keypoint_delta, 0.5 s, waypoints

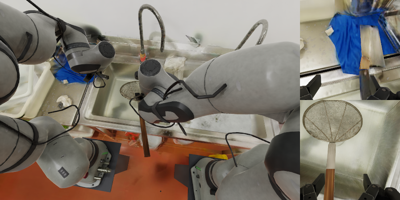R -7 714 322, -1 99 13, 99 -1 12, 74. L -357 693 485, -55 80 26, 38 -4 92, 88. Camera 1023, 0 91 41, 100 0 0

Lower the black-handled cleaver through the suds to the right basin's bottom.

R547449490496501499509500493 L522518531484494493491489501
